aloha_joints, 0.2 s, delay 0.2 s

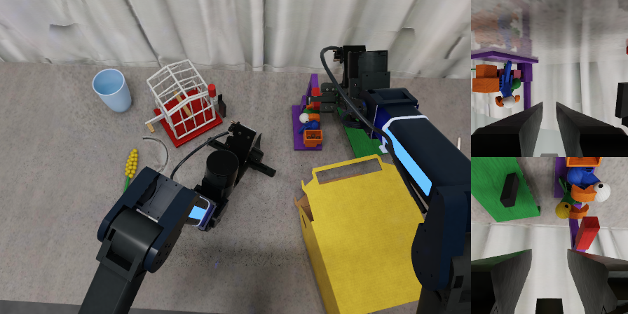R joints 5 130 98 -20 3 3, 576 -212 181, 60 1 -80, -2 100 0, 37. L joints -28 151 76 60 -1 2, 525 -29 81, 84 -45 -30, 48 88 1, 17. Camera 138 -3 873, 39 2 -92, 2 -100 -2
[-0.480, 2.635, 1.324, 1.050, -0.010, 0.029, 0.20, 0.096, 2.267, 1.718, -0.348, 0.057, 0.051, 0.44]

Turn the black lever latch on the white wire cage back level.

[-0.488, 2.647, 1.332, 1.058, -0.225, -0.046, 0.00, -0.025, 2.290, 1.629, -0.203, -0.093, -0.137, 0.45]
